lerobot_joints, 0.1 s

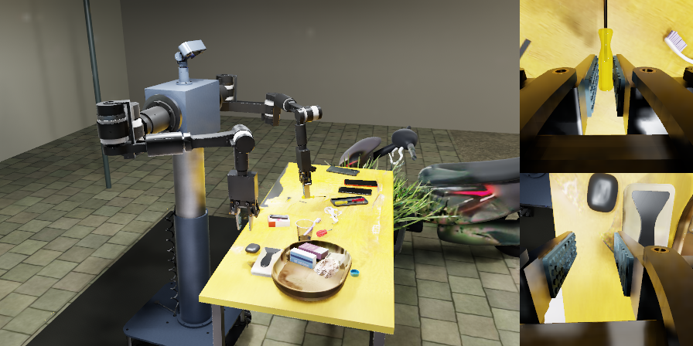R joints 1 26 -96 97 88 -63, 403 -339 141, -1 13 -99, 100 9 0, 34. L joints 2 76 -63 97 -82 101, 502 138 88, 13 -3 -99, 49 -87 9, 13. Camera 948 -1675 863, -32 88 -34, 94 34 0
{"right_j1.pos": 1.4, "right_j2.pos": 26.4, "right_j3.pos": -95.7, "right_j4.pos": 97.2, "right_j5.pos": 88.1, "right_j6.pos": -62.9, "right_grip.pos": 40, "left_j1.pos": 2.5, "left_j2.pos": 75.6, "left_j3.pos": -63.4, "left_j4.pos": 96.9, "left_j5.pos": -82.0, "left_j6.pos": 100.8, "left_grip.pos": 15}

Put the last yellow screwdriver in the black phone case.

{"right_j1.pos": 1.4, "right_j2.pos": 26.4, "right_j3.pos": -95.7, "right_j4.pos": 97.2, "right_j5.pos": 88.1, "right_j6.pos": -62.9, "right_grip.pos": 41, "left_j1.pos": 3.0, "left_j2.pos": 73.2, "left_j3.pos": -56.7, "left_j4.pos": 96.3, "left_j5.pos": -81.7, "left_j6.pos": 109.0, "left_grip.pos": 0}
